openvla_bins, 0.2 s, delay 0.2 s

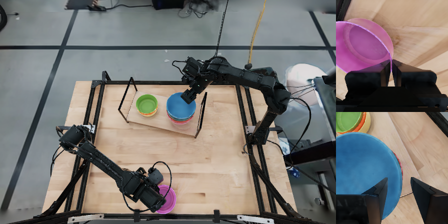R 113 -83 861, -30 35 89, 64 -62 46, 35. L -59 352 791, 34 39 85, -62 -59 52, 2. Camera 932, 0 -42 -91

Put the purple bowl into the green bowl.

128 126 125 128 128 128 115 129 128 127 128 128 128 0
